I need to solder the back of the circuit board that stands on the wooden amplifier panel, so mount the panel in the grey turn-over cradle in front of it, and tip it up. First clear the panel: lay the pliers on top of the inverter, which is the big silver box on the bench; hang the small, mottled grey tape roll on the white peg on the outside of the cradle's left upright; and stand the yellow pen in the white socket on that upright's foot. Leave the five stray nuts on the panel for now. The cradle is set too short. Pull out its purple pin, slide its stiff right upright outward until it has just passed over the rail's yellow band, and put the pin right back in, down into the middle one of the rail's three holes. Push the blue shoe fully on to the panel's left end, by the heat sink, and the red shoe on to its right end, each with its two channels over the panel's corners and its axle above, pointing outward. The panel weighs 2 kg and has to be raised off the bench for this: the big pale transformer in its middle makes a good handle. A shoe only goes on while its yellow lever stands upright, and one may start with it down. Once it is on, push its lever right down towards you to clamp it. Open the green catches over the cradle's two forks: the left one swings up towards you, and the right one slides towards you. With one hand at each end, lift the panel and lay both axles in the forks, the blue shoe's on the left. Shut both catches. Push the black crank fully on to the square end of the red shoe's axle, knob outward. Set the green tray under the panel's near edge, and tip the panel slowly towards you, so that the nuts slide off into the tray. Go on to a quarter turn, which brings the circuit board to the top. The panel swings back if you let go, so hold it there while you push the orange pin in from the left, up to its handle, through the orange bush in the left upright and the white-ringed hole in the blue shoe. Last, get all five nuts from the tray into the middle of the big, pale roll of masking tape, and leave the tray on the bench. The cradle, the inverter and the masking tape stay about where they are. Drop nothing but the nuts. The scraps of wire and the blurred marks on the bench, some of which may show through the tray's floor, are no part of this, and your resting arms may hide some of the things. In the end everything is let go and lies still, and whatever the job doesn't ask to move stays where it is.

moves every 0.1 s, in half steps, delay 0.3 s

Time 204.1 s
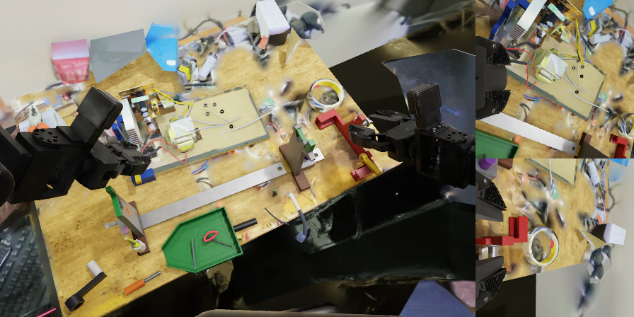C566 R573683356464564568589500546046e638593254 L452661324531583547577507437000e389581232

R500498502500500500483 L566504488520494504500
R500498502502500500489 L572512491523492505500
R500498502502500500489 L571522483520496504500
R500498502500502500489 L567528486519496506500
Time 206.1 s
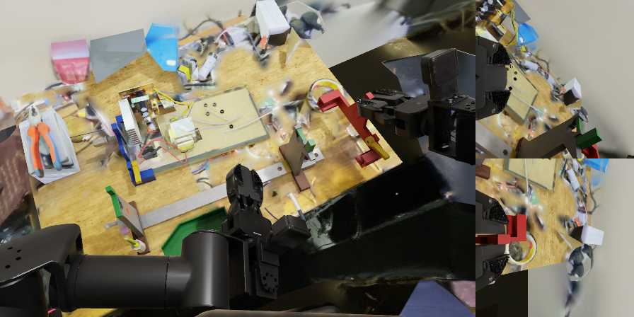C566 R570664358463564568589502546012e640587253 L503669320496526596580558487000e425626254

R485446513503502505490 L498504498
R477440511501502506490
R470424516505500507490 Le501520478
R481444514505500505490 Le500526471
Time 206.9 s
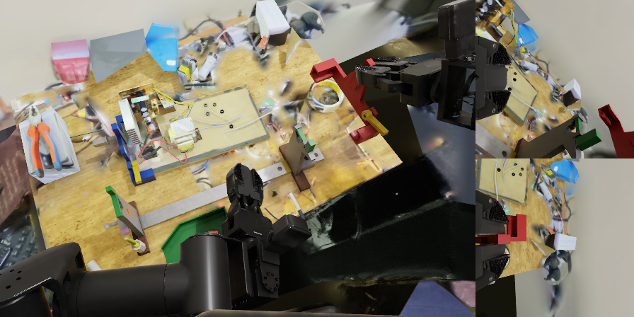C566 R562641362460560569589509544012e639585254 L503669321496526597580558488000e425633247

R471460510503502507490 Le503530466
R454458506502502511490 L497504497
R440448505503502515490
R462462506502502511490e488522518
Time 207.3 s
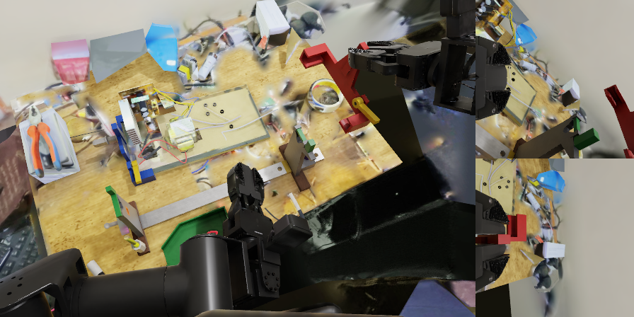C566 R556631364458558570589513543012e638586258 L503669321496525597580559488000e425635245

R457482501502500511490e488530518 Le505522475
R441498498501502515490 Le507526469
R426502492500502518490 L499502496
R450502493499502512490
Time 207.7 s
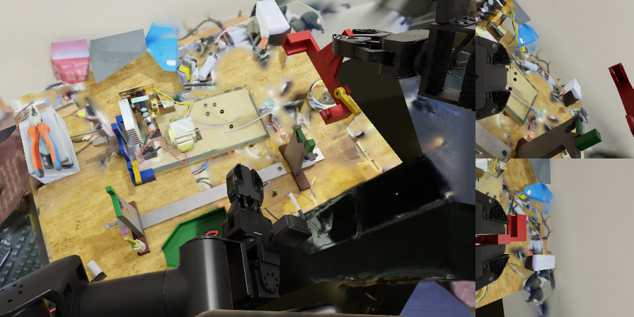C566 R546624365454554571589520542012e635589262 L503669321496526597580558488000e426638242

R457518491498500510490
R447530491499502512490 Le507518477
R436542484499500514490 Le508522471
R458530487498500510490 L500504498
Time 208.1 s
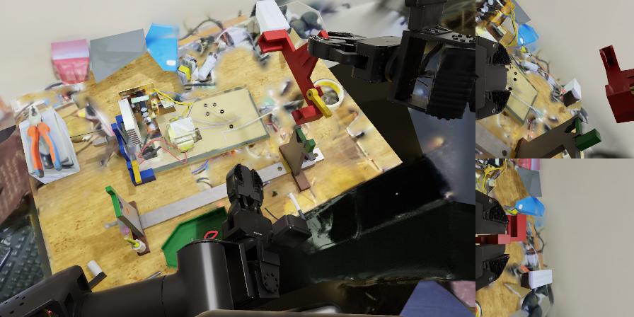C566 R535624364451549572587528540012e632595266 L503669320496526596580558488000e426641238

R463532490498500510490
R455540492501502513490
R444556484499500514490 Le506512481
R464540486498500508490 Le507516477
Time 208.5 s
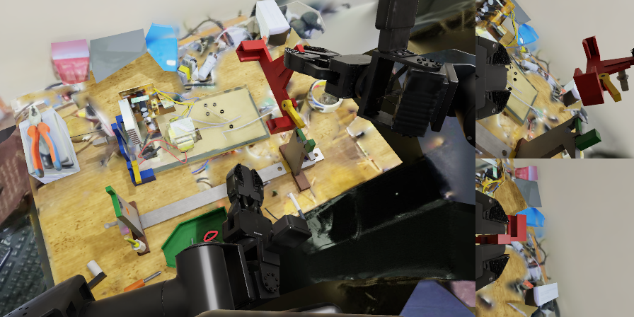C566 R525630362447545572585536540012e629602268 L503669320496526596580558488000e428643235

R469540491498500508490
R464544496499502512490
R459554489496500511490e473554494
R469544491498500510490e477546493
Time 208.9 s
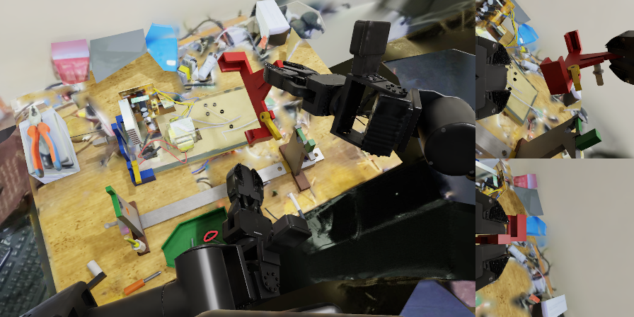C566 R516638360444541572582542539012e625610269 L503669321496526596580558488000e429645233

R488520499501502506490 Le506510483
R491518502499502504490 Le506512481
R487520501499500506490
R484522499499500506490
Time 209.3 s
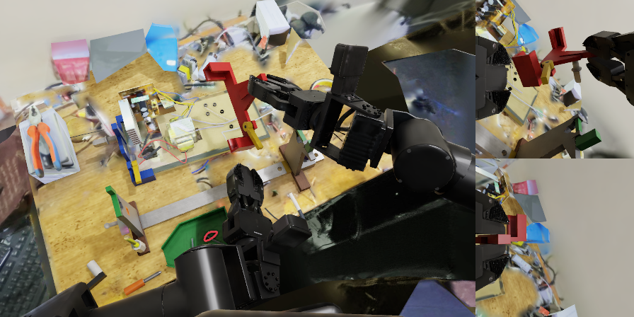C566 R509647358442537572579548539012e620619268 L503669321496526597580558488000e429645232

R490520500499500504490
R492514500499500504490
R494512501
R492510500501500504490 Le505508487
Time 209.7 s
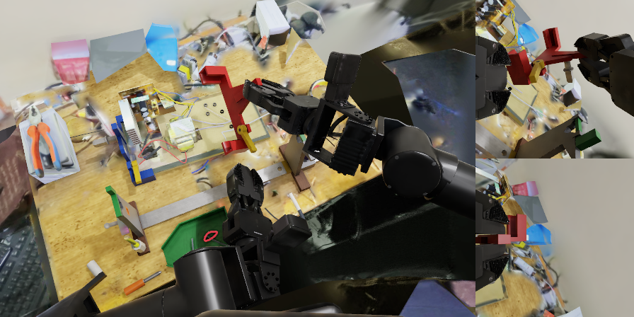C566 R506650358441536572577551538012e618622268 L503669321496526596580558488000e430647230

R494510501 Le505508485
R496512501
R494508501500502502490
R496504499
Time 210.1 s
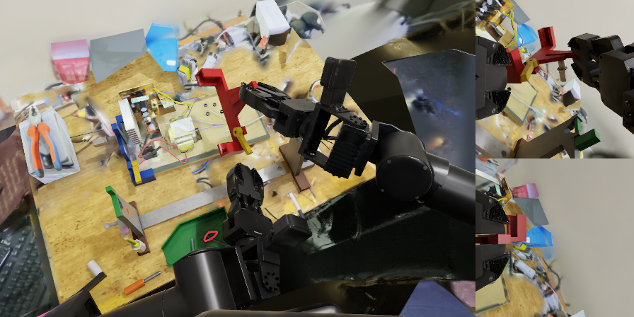C566 R505652358440535572576552539012e617623267 L503669321496526597580558488000e430647229

hold
hold
hold
hold
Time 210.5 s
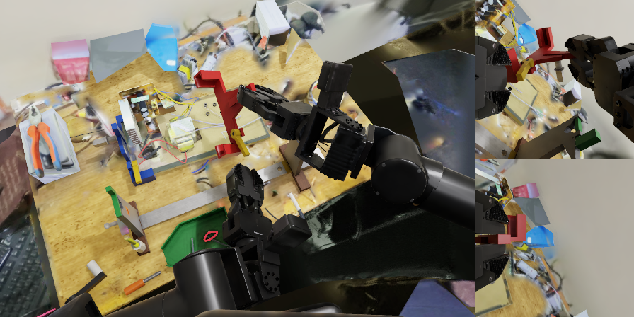C566 R504654358440535572576553538012e616625267 L503669321496526596580558488000e431648228

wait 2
L498504518
L496508538498502500500
L497496542
L503486535
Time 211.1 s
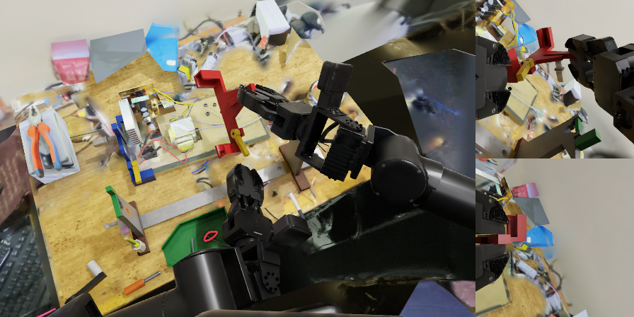C566 R504654358440534572576553538012e616625267 L503670321496526596581558487000e431647229

L511478525
L512470519
L512464521
L511464523
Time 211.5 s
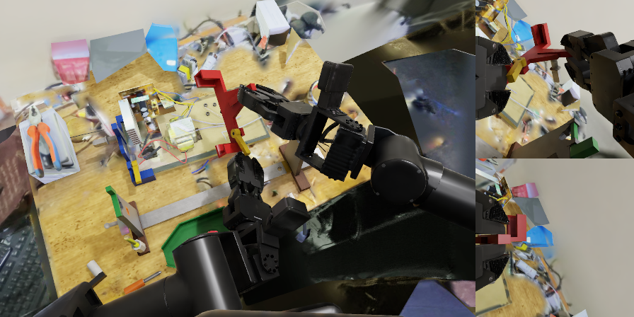C566 R504654358440534572576553538012e616625267 L503669328497527596580558486000e432646233

L506468528
L502472529
L497476534
L494478536
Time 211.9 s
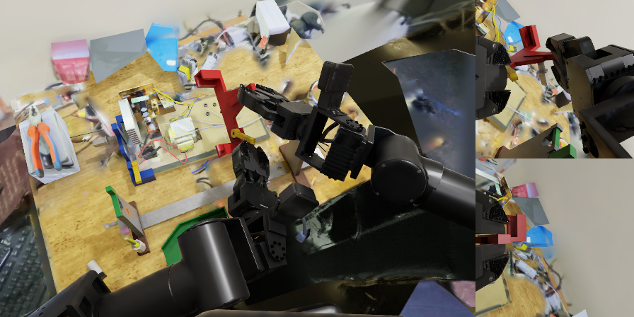C566 R504654358440534572576553538012e616625267 L506663332497527596580558486000e435646237

L495486523
L498494510
L499496484
L502492462
